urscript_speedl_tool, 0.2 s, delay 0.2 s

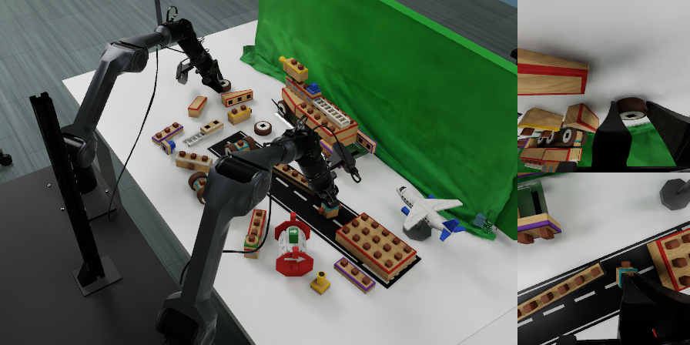R 173 946 944, 36 92 13, 34 -1 -94, 13. L -127 977 1503, 50 87 2, -5 0 100, 51. Camera 994, 0 67 74, 100 0 0

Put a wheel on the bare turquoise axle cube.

speedl(in_tool([0.027, -0.006, -0.097, 0.04, 0.01, -0.10]), a=5) # right
rq_move(255) # right
speedl(in_tool([-0.062, -0.016, -0.081, -0.04, -0.05, 0.11]), a=5) # left
rq_move(232) # left
